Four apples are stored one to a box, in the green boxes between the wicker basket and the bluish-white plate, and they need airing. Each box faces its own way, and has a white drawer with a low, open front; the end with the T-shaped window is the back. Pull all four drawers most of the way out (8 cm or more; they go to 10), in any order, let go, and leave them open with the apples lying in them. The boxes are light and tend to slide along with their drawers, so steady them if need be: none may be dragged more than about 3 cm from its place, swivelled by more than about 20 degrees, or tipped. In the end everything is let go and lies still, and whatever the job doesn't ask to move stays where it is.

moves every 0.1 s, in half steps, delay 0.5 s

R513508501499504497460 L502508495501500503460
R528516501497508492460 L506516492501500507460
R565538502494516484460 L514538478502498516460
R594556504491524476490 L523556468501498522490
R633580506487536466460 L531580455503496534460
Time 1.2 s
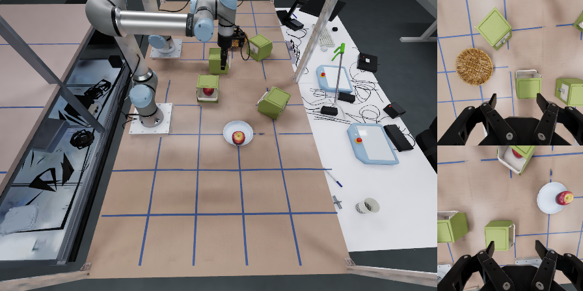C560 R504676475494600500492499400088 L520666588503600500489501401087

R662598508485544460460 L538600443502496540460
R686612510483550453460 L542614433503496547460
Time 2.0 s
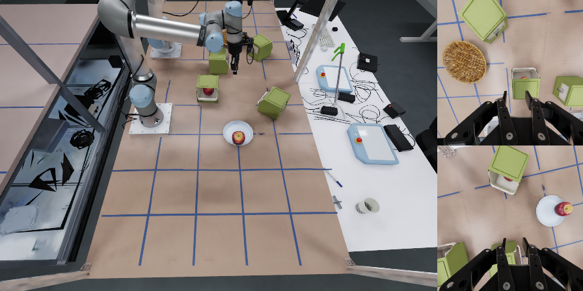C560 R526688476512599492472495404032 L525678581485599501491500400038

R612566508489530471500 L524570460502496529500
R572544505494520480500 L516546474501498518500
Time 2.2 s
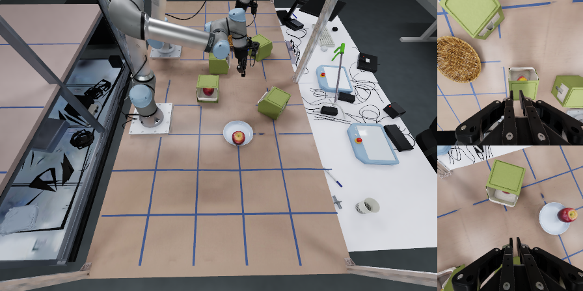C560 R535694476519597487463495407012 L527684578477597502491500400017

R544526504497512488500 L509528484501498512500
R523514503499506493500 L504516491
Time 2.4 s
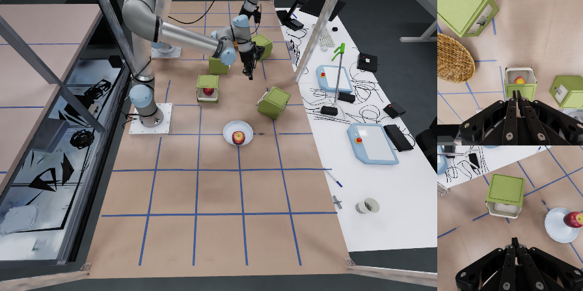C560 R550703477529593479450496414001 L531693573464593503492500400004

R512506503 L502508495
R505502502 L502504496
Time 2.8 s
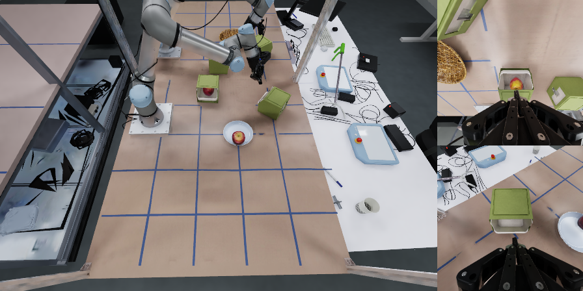C560 R565712477537588470438499421000 L534702568453588503494500400000

hold
hold
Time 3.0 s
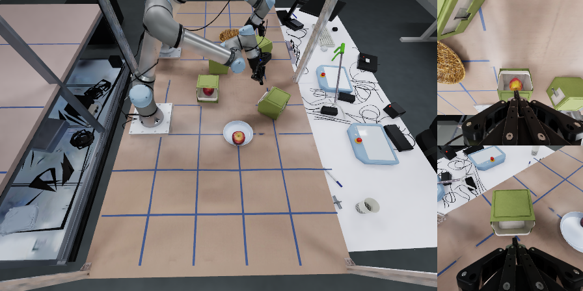C560 R566713477538587469437500422000 L534703567451587503494500400000

hold
hold
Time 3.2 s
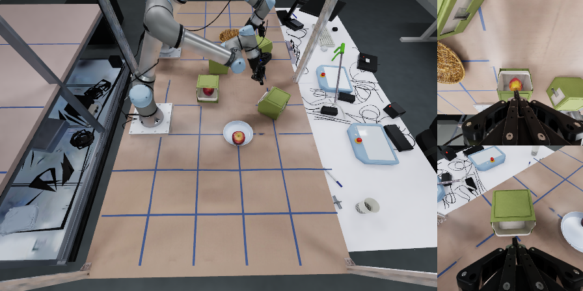C560 R566713478539587469437500423000 L534704567451587503494500400000

R504510495 L493510501
R508520491 L485522500
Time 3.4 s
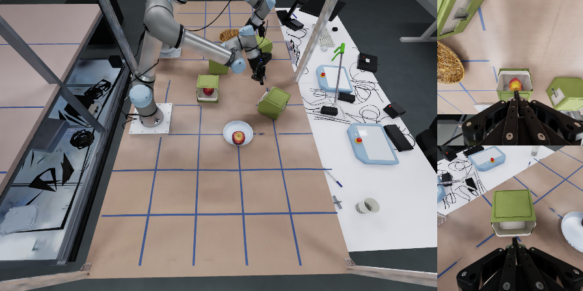C560 R567713478539587469437500423000 L534704567451587503494500400000

R520544480500498500500 L467550501500502500500
R531566470500496500500 L452572501
R542592459 L436602502
R549610454 L424624504
R551616453 L417636505
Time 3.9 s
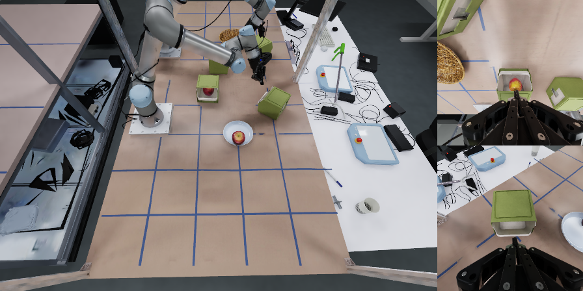C560 R567713478539587469437500423000 L534704567451587503494500400000

R551616455 L414640506
R543596462 L421628507
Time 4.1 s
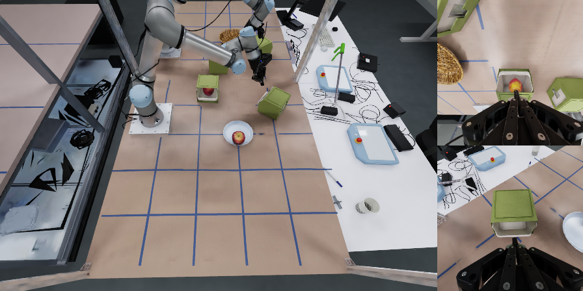C560 R568715477539586469437501422000 L533707567450587503494500400000

R533578469 L430614506
R514552484 L450582504
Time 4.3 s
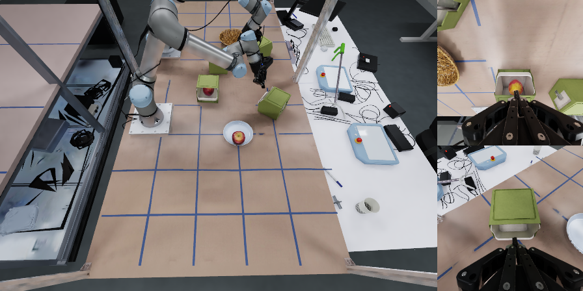C560 R570720475540586469438501422000 L529713567450587503494500400000

R496532498 L469556502
R469516521 L504532500
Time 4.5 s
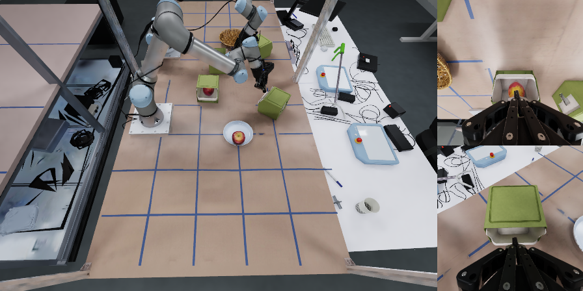C560 R573727472540587469438500422000 L525721567450587504494500400000

R446510539 L534516497
R421506561 L570508496
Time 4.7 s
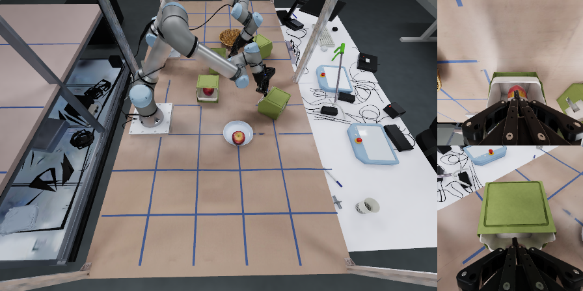C560 R576733470540587469438500421000 L520729567450587504493500400000

R407498573 L598504495
R400498578 L618502495
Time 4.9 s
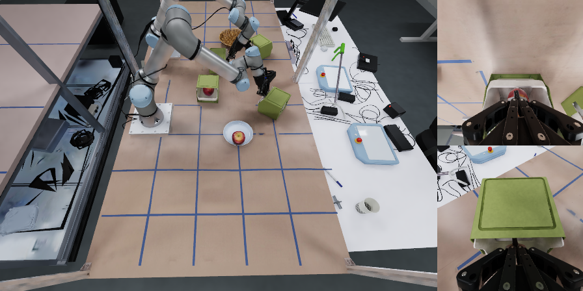C560 R577736469540587469438500421000 L517734568450587504493500400000

R398498578 L630500494
R415498565 L621500494
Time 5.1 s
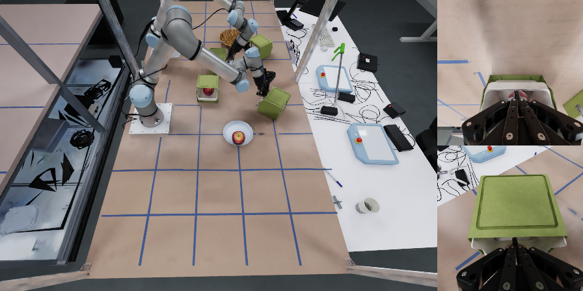C560 R576738469540587469438500421000 L516737568451587504493500400000

R429498552 L612500494
R452494534 L582500497
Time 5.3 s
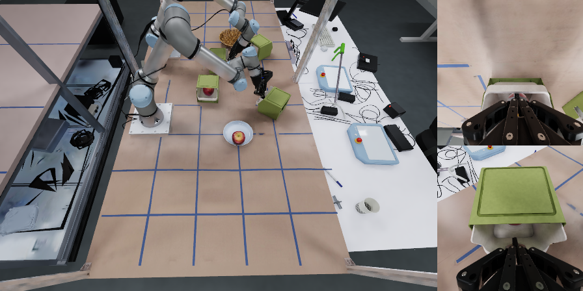C560 R572739473539587469438500421000 L519738567451587504493500400000

R471492520 L557502499
R484466511 L534488502
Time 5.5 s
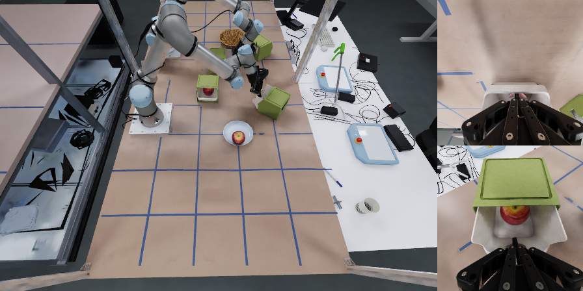C560 R568739476539587469438500421000 L524738567451587504493500400000

R491442505 L519474502
R493406501 L510440502
